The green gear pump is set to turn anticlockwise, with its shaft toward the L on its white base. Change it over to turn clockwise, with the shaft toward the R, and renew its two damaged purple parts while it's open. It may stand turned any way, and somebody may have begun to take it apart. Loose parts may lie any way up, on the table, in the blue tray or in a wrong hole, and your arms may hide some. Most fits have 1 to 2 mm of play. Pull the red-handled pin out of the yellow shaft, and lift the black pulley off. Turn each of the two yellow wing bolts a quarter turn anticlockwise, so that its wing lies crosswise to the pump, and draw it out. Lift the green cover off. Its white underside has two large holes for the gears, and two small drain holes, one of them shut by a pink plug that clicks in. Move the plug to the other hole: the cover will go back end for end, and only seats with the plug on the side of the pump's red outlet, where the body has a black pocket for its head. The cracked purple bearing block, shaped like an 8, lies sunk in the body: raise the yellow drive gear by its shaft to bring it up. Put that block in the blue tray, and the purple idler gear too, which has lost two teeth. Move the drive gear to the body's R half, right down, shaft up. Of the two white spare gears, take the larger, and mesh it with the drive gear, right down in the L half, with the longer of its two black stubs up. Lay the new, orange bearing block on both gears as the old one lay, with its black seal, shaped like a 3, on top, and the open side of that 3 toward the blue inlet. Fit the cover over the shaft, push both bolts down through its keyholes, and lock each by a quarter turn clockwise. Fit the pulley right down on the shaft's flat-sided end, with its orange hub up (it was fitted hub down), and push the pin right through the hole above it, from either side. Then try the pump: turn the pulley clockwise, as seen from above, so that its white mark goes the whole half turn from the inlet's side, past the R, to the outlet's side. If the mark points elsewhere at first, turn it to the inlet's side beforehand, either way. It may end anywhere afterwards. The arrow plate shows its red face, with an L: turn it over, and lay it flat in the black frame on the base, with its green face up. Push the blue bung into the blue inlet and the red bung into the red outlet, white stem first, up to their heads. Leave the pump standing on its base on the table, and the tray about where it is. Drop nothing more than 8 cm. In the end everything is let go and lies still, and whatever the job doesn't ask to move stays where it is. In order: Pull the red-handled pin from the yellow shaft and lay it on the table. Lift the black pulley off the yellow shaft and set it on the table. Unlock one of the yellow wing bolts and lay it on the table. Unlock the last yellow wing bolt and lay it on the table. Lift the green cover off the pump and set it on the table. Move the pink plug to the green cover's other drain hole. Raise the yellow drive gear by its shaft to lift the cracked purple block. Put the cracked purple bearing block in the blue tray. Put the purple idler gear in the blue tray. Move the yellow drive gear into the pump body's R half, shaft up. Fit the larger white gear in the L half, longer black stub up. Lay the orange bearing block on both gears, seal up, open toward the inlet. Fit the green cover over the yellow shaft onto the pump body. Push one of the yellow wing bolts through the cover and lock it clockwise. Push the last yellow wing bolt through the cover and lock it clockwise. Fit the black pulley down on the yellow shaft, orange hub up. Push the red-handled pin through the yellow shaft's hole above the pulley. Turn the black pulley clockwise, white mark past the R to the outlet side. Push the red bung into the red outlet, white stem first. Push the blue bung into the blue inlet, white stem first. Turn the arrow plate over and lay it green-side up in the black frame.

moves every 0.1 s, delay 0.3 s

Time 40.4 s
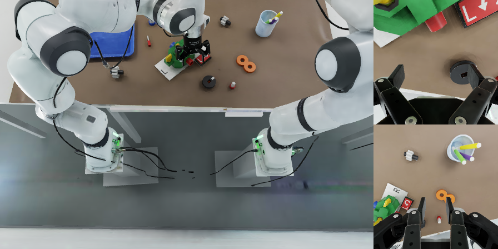C572 R573675445502600503595499468036e604610327 L509728398504597477597501523088e421616343

R477512481504506497500 L465479500498502498500
R476512480504506496500 L464479500498502497500
R474513481505506496500 L463480499498502497500
R470514480505506497500 L459479501497503497500
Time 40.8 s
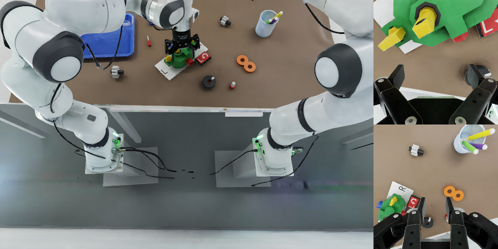C572 R563679440503600504593499463036e603610325 L497724402503597478597502522088e417614337

R476512482505505497500 L467481499497503497500
R476512482505505497500 L467480499498502496500
R475512482505506497500 L466480499498502496500
R471514480505507497500 L461480500498502496500
